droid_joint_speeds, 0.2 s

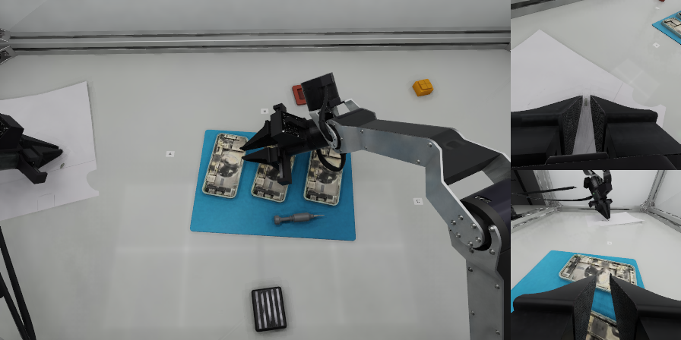R joints 22 135 85 -5 -52 -51, 414 37 44, 0 87 -50, 100 2 4, 21. L joints 33 129 84 -31 38 68, 435 447 20, 49 -41 -77, -64 -77 0, 14. Camera 106 23 636, 41 0 -91, -1 -100 0

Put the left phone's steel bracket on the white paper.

[0.00, 0.00, 0.00, 0.00, 0.00, 0.00, 0.77, -0.04, -0.33, -0.22, -0.01, 0.02, 0.08, 0.83]
